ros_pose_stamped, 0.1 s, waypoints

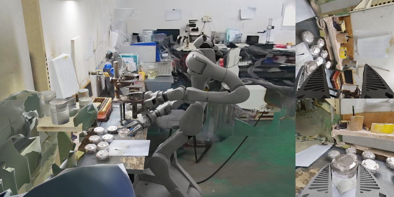R 444 170 114, 61 70 -36, 76 -65 0, 79. L 364 252 362, 94 -2 -35, 35 -3 94, 119. Camera -328 1662 974, 36 -87 -34, -92 -38 0
right_pose: {position: {x: 0.4443, y: 0.1695, z: 0.1141}, orientation: {x: -0.751, y: -0.344, z: -0.513, w: 0.234}}
right_gripper: {position: 0.0789}
left_pose: {position: {x: 0.3641, y: 0.2521, z: 0.3617}, orientation: {x: 0.592, y: 0.571, z: 0.403, w: 0.402}}
left_gripper: {position: 0.1187}

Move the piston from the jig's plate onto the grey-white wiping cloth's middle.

right_pose: {position: {x: 0.4541, y: 0.2114, z: 0.0791}, orientation: {x: -0.747, y: -0.336, z: -0.523, w: 0.235}}
right_gripper: {position: 0.0376}
